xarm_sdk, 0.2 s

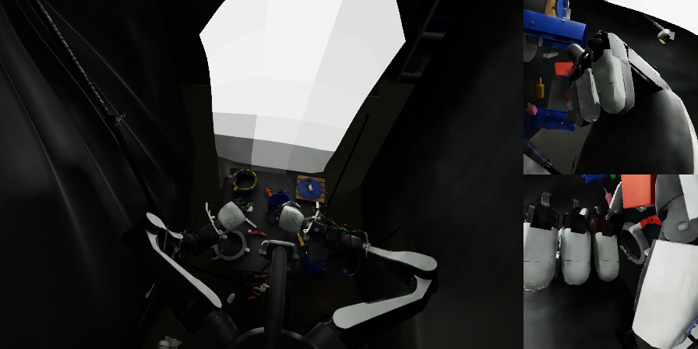R 432 -49 106, 26 17 -95, -12 -97 -20, 28, tips 39 98 68, 41 45 74, 22 74 4, 36 74 -10, 49 73 -28. L 417 137 96, 42 -51 -75, 54 -52 66, 64, tips 23 -115 86, 21 -25 88, 23 -73 23, 40 -70 12, 57 -68 2. Camera -108 38 1168, 56 4 -83, 11 -99 3
right.set_servo_cartesian([432.4, -48.9, 105.6, -167.9, -13.2, -10.1])
right.set_gripper_position(255)
right.move_thumb(39.0, 98.5, 67.6)
right.move_index(41.2, 44.6, 73.7)
right.move_middle(22.2, 74.1, 4.0)
right.move_ring(36.3, 73.5, -10.5)
right.move_little(48.7, 72.9, -27.9)
left.set_servo_cartesian([417.1, 137.3, 96.1, 138.6, 3.2, 42.9])
left.set_gripper_position(580)
left.move_thumb(23.2, -115.1, 85.8)
left.move_index(21.1, -25.4, 88.4)
left.move_middle(23.3, -72.7, 22.8)
left.move_ring(39.5, -70.1, 12.5)
left.move_little(56.7, -67.6, 2.0)

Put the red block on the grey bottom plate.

right.set_servo_cartesian([426.1, -19.3, 104.3, -174.8, -25.4, -1.6])
right.set_gripper_position(0)
left.set_servo_cartesian([417.2, 137.3, 96.1, 138.7, 3.1, 42.9])
left.set_gripper_position(637)
left.move_thumb(23.2, -114.9, 85.8)
left.move_index(21.1, -25.5, 88.4)
